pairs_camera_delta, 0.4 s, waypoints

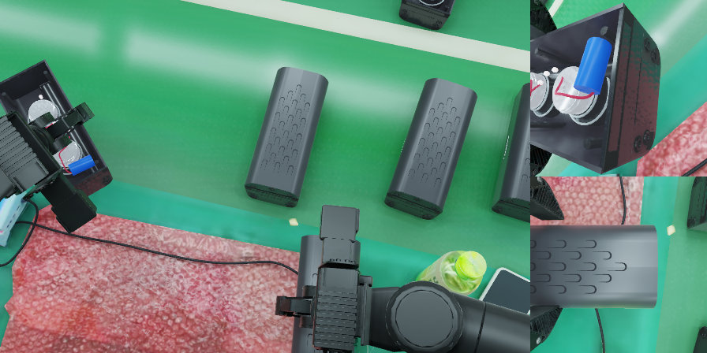R 91 202 890, 1 24 97, 99 10 -3, 92. L -332 -72 952, -12 -20 97, -83 55 2, 96. Camera 985, 0 -33 -94

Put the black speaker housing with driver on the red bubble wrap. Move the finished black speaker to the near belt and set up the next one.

R: position x=+5 y=-24 z=-15 rotation rx=+0.5 ry=+0.2 rz=-0.4 grip=-41 | L: position x=+34 y=+35 z=-13 rotation rx=+0.0 ry=+1.5 rz=+4.6 grip=-41
